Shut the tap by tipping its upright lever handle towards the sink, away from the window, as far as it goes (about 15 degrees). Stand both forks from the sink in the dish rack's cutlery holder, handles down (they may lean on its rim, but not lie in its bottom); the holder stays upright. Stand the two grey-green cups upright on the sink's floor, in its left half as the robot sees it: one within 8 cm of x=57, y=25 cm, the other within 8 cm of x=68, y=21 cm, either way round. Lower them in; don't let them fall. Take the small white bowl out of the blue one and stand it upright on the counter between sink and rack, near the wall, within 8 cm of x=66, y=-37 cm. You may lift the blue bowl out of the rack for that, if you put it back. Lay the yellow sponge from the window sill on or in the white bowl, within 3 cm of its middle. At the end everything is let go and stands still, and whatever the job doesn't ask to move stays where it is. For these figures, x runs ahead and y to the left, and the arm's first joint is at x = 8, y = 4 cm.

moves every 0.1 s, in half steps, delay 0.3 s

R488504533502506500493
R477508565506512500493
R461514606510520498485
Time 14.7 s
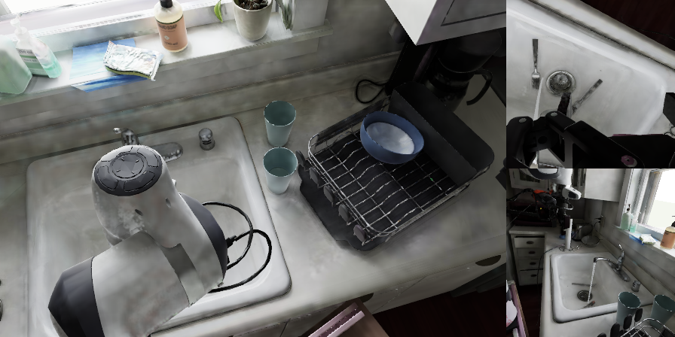C560 R455676294485599494424484437088e542608206

R453516637512526495491
R447516653512530493484
R442518659512530493491
R440518661512530493484
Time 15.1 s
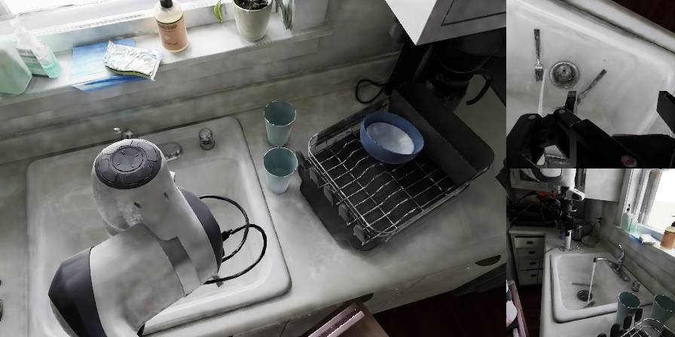C560 R451677305483599499420486441071e537604211

R440516661512530493491
R438516663512530493483
R438514663512530495490
R438514663514530495483
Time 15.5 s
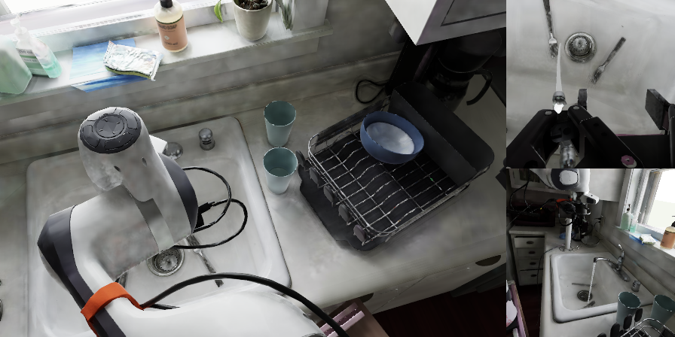C560 R444681326485599508412490453053e524597224

R438514663514530495491
R436516663514532497484
R436516663514532497491
R436516663514530497484
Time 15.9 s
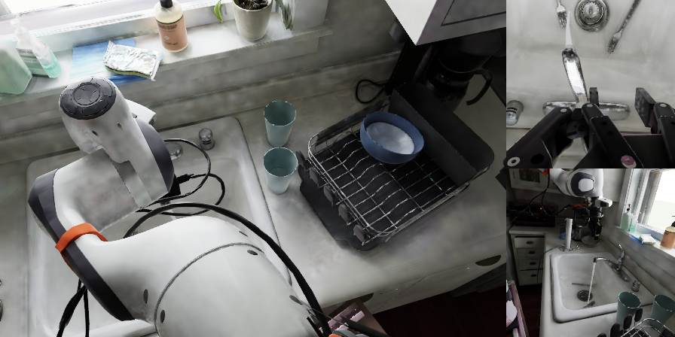C560 R437683348489598516406495465034e512594241

R434514665514530497491
R434514665514530499484
R434514667514530499491
R441512649512528499487
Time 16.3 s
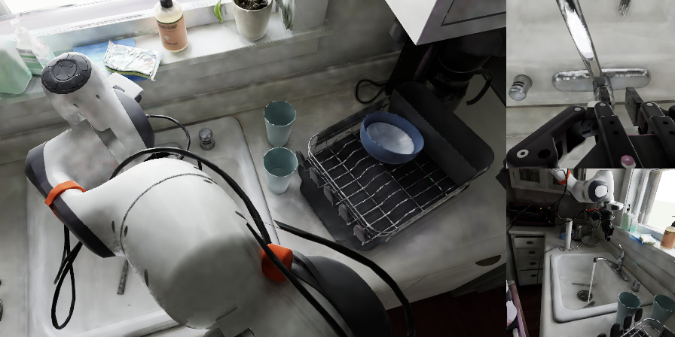C560 R430686367493597523403498477019e503595256

R450510633512524499495
R466504592508518500500
R481496555504512498500
R489490527502506498500
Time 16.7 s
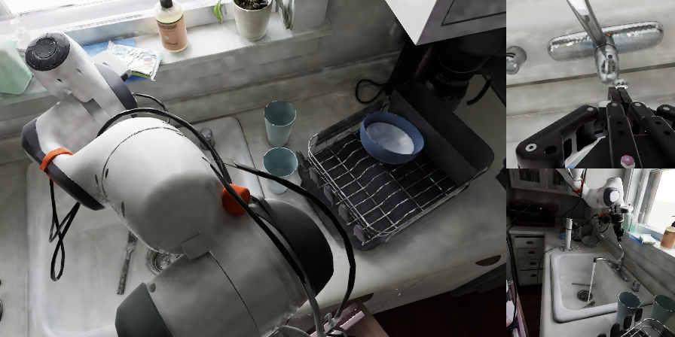C560 R421689390497595531400499492000e494602273

R497486512
R500486508
R502488506
R500492504
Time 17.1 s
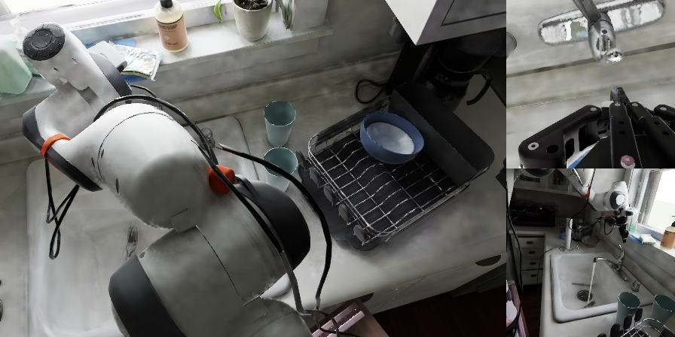C560 R419691396497595532400498495000e490606279

R500496504
hold
hold
hold
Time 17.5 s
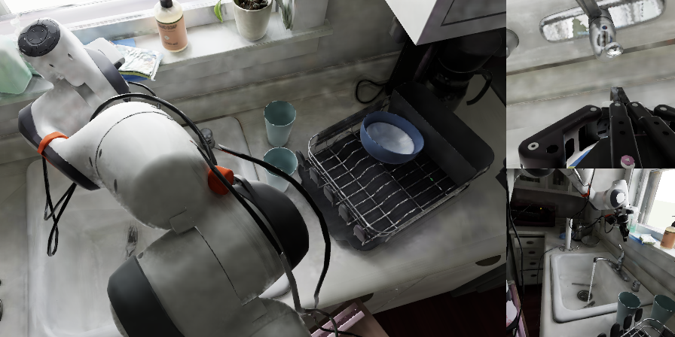C560 R419689396498595532400500496000e490606279

hold
hold
hold
hold
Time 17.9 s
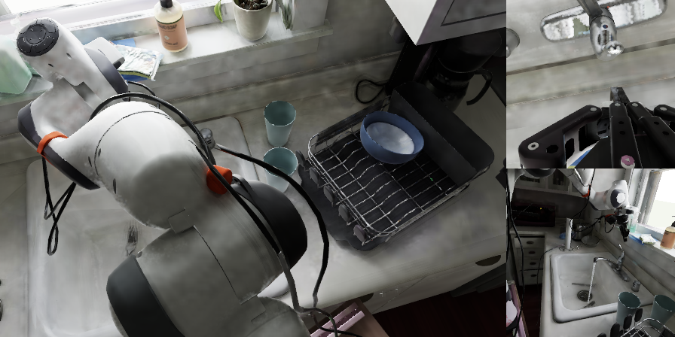C560 R419689397499595532400500496000e489607280

R500524498
R500550498
R500570494
R500578492
R501562486
R501540478
R503520472
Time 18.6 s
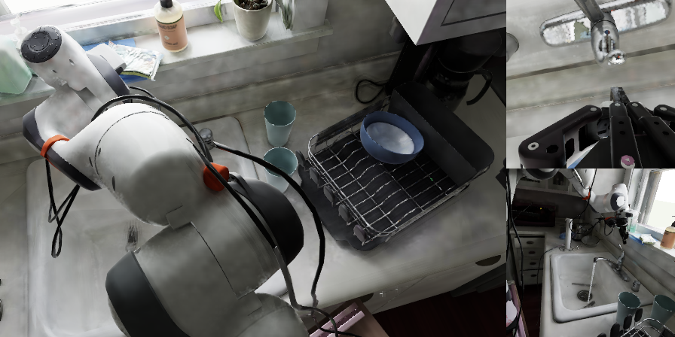C560 R419696396500595531400501497000e488608281

R502508468
R506506460
R508506454
R510506449
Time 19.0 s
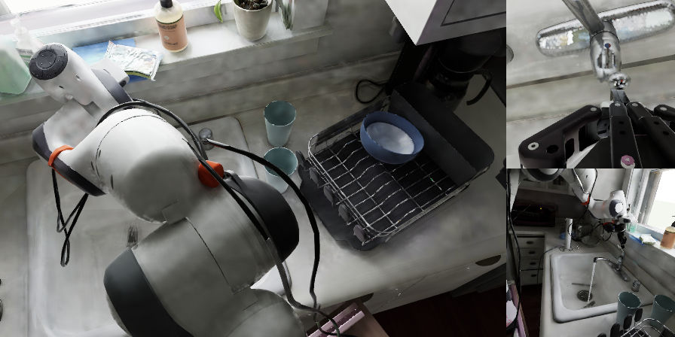C560 R418702395500595531400501496000e488608281

R512506449
R512504457
R512502467
R511500475
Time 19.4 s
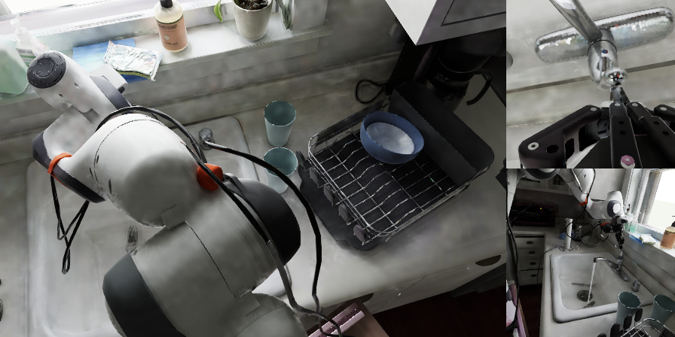C560 R418703391500595532400501497000e488607280

R511498479
R510496492
R510496504
R507496514
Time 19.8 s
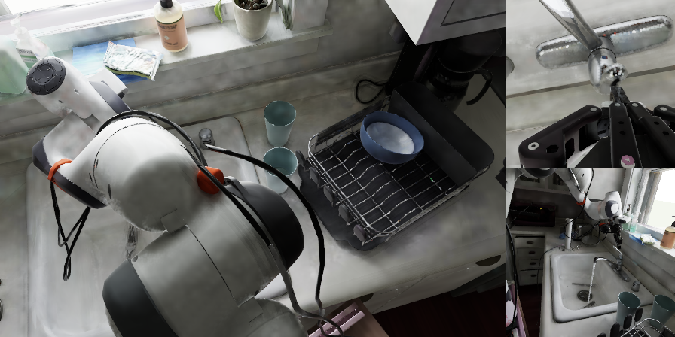C560 R418703389500595532400501496000e489606278

R503496524
R499498520
R495498518
R495502514
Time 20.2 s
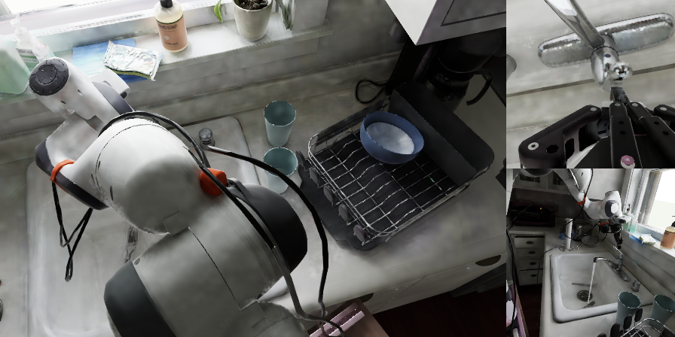C560 R420702390499595533400500497000e489605278

R495504512
R495504510
R495504510
R495506510
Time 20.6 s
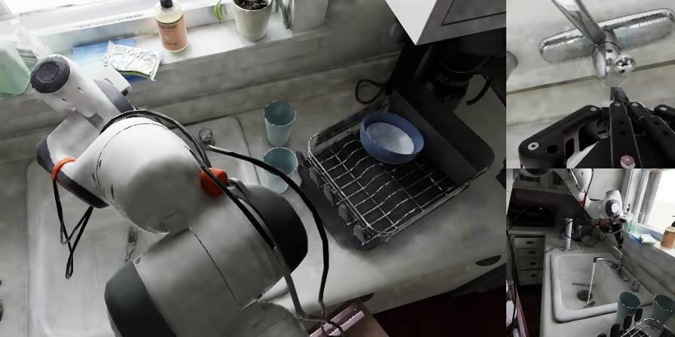C560 R420701391499594533400500498000e489606278

R495506510
R496506506
R496504502
hold
R498498496
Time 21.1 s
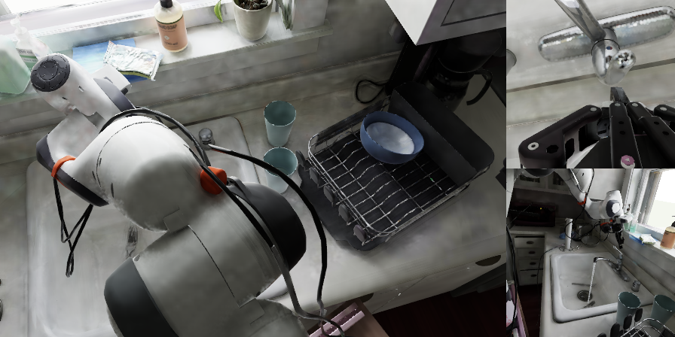C560 R420702392499594533400500497000e489606279

R498498496
R500498496
R502500496
R502500496
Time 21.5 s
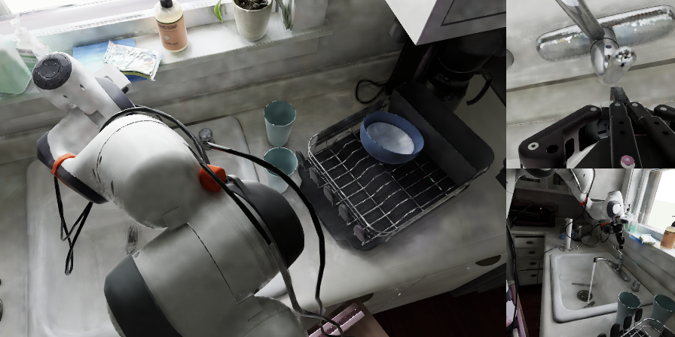C560 R419702393499595533400500496000e489607279

R502500496
R502500496
R504500496
R502468490
R499436482496502500500
R489460440488504501514
R481496403482504499510
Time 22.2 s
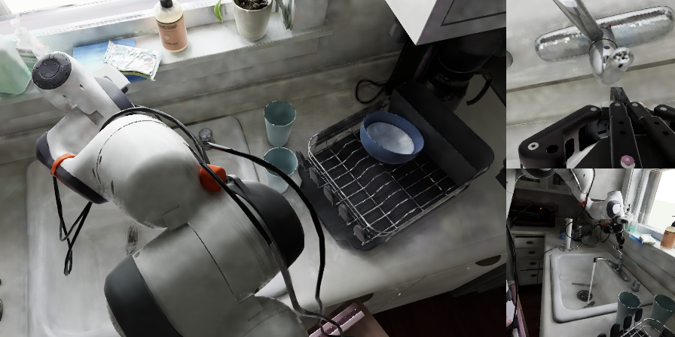C560 R419702392499595532400500496000e489606279

R476542375476504499515
R475572359474506499506
R481588351472510497514
R490598346472512495508
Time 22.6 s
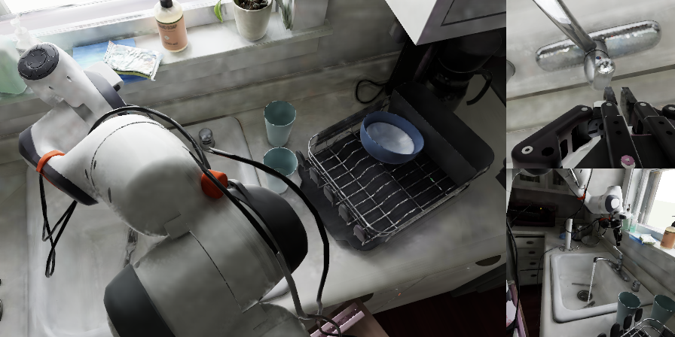C560 R415699383498597525400499497012e489605276

R489592354476512497514
R487586360478512499508
R488594374480512499511
R488604386482512501505
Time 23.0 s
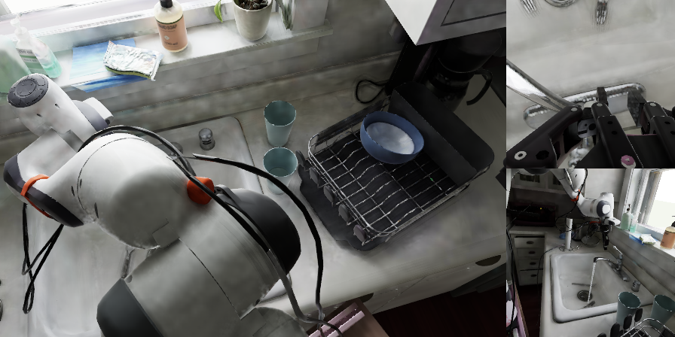C560 R410713361499600509400499498029e488604274

R490622410486512501507
R489640430490512500500
R492654456494512500500
R491662472496510502500
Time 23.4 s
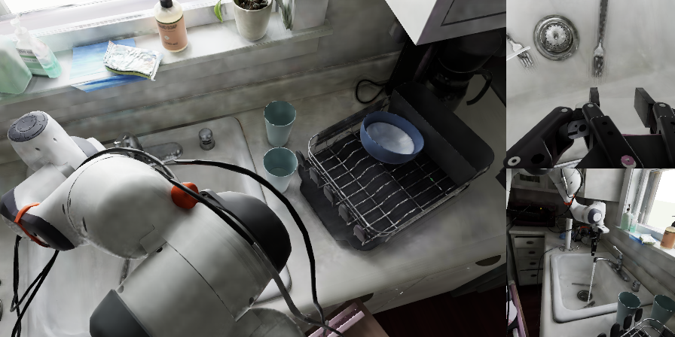C560 R408728343500600496400500500041e485606275

R493666488498510502500
R494666498500508502500
R494646504502508500500
R495624510504506500500
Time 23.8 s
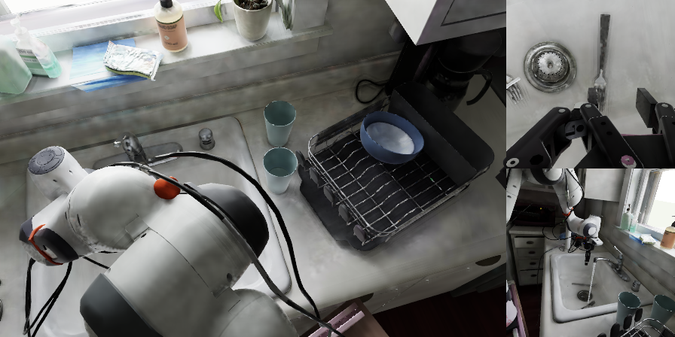C560 R407750336500600491400500502043e479612281

R491578514506506500500
R489540517508504500500
R491514516508504500500
R493502516508504500500
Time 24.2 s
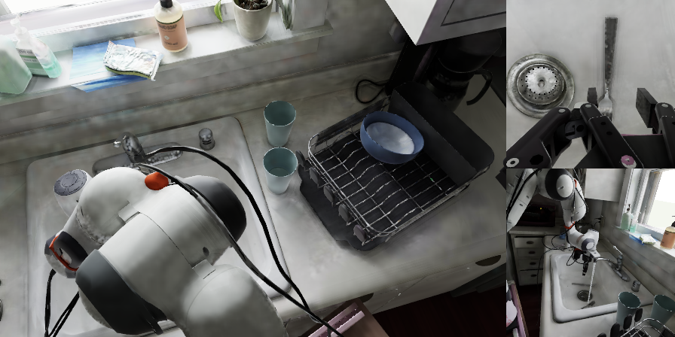C560 R408770334499599488400500504043e473621289

R495500514508504498500
R498502510508504498500
R498504508506502498500
R500504504
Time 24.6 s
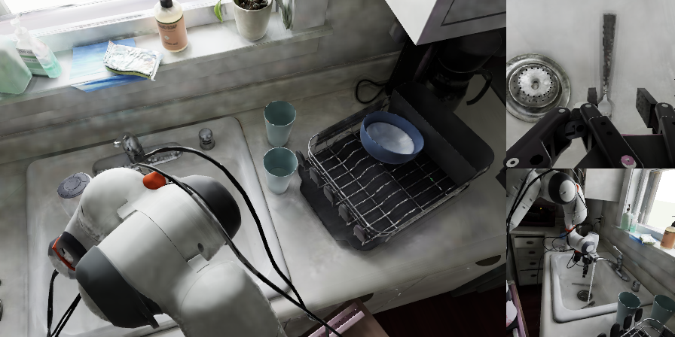C560 R407772335499599489400499504043e472624290

R502504504
R502502504
R502502502
hold
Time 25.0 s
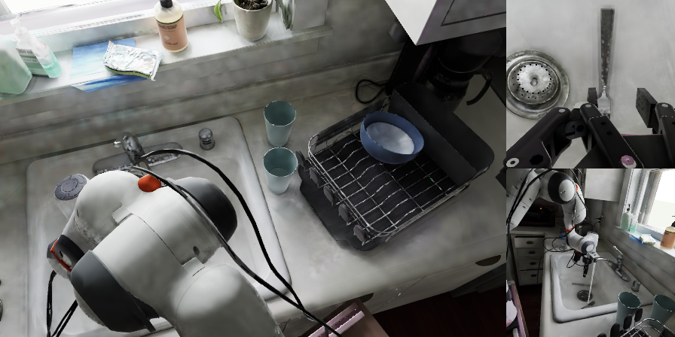C560 R406772336500600491400500505043e471624289

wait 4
R500532502
R498566504500502500500
R498600506
R496622510500504500500
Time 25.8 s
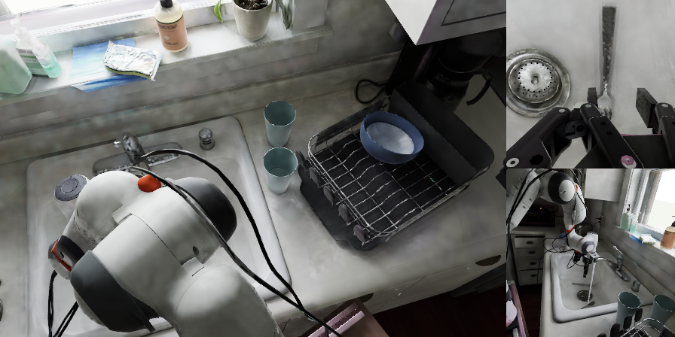C560 R406772336500600491400500505043e470625290

R495614510
R493598510
R491566510
R491540510
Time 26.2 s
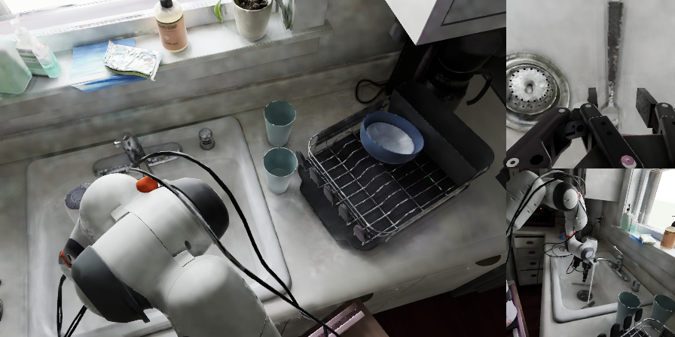C560 R407787336499600491400500507043e467633294

R490518508
R492504508
R496500506
hold
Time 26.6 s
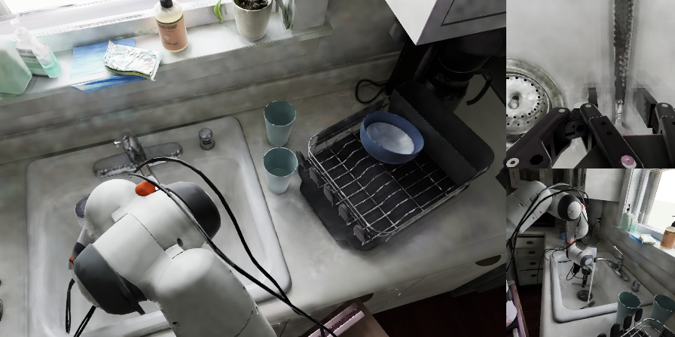C560 R407796337499600491400500507043e463640297

R500500502500500498460
R500500502500500498460
R500500500500500498460
R502502500500500498471
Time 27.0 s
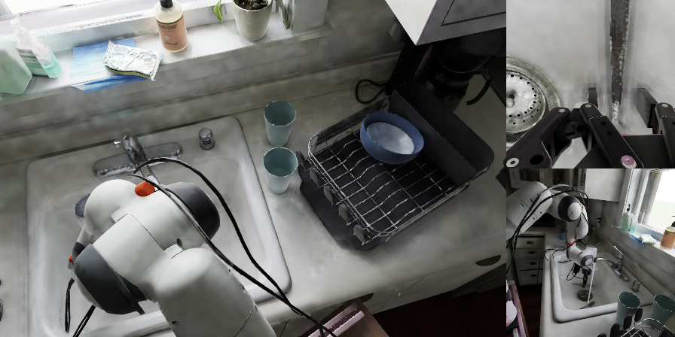C560 R406796337499600491400500507040e463641297

R504502498500500498481
R504502498498500498490
R504486498498500498490
R504472498498500498490
